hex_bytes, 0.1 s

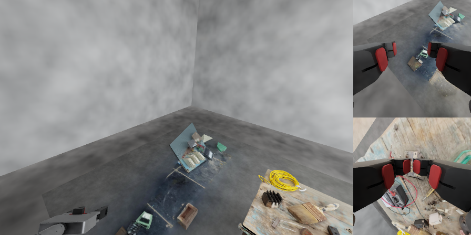R 986 800 170, 32 94 12, -87 34 -34, 3. L -439 832 580, -4 67 74, 100 3 3, 106. Base. Camera 824, 1 40 92, 100 -3 0

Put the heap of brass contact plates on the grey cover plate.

80A8117F2800800800F73800800800800800800000800800800
